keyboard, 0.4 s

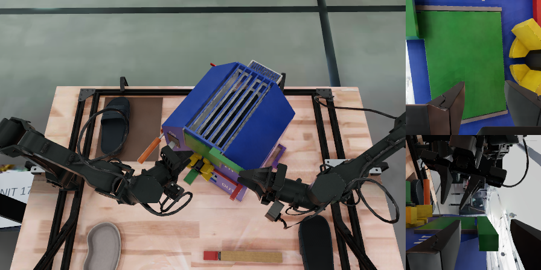R 92 714 227, -95 1 31, 0 -100 0, 42. L -46 769 298, 74 28 61, -22 96 -17, 34. Camera 1020, -1 90 43, 100 1 0

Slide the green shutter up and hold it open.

R> a4 r1 w13 x38 L> x1
